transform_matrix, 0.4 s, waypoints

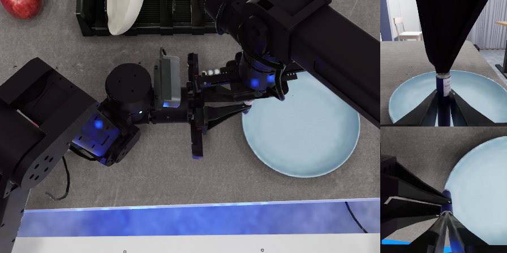R 277 -86 127, 0 0 -100, 17 -99 0, 3. L 277 -79 89, 3 -100 -1, -100 -3 1, 12. Camera 2 23 845, 30 -2 -95, -1 -100 2
right matrix: 0.986 0.168 0.003 0.277 0.168 -0.986 0.004 -0.086 0.003 -0.003 -1.000 0.127; gripper: 0.003
left matrix: 0.006 -1.000 0.031 0.277 -0.006 -0.031 -1.000 -0.079 1.000 0.006 -0.006 0.089; gripper: 0.012

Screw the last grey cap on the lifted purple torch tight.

right matrix: 0.710 -0.704 0.005 0.277 -0.704 -0.710 0.010 -0.089 -0.003 -0.011 -1.000 0.126; gripper: 0.000
left matrix: 0.004 -1.000 0.031 0.276 -0.004 -0.031 -1.000 -0.079 1.000 0.004 -0.004 0.090; gripper: 0.000
